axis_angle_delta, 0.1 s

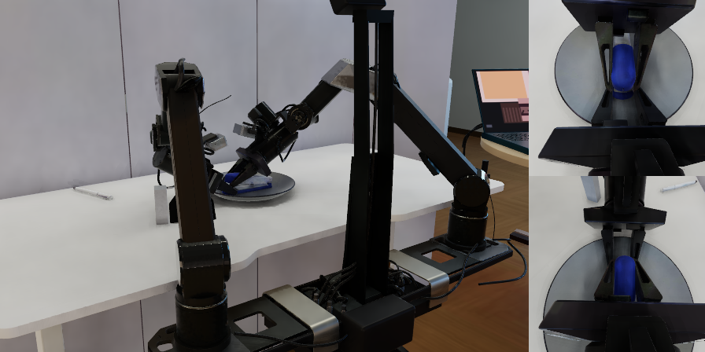R 374 61 37, 3 85 -53, 100 -1 4, 31. L 372 68 17, 0 -84 -54, -100 1 -2, 35. Camera -647 646 386, 80 -53 -28, -55 -83 0

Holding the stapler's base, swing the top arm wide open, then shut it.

right position: -0.3 -0.3 -0.2; rotation: -0.28 0.96 -0.08 1.1; gripper: 1.9
left position: -0.3 -0.3 -0.2; rotation: -0.05 0.82 -0.56 0.9; gripper: 0.0
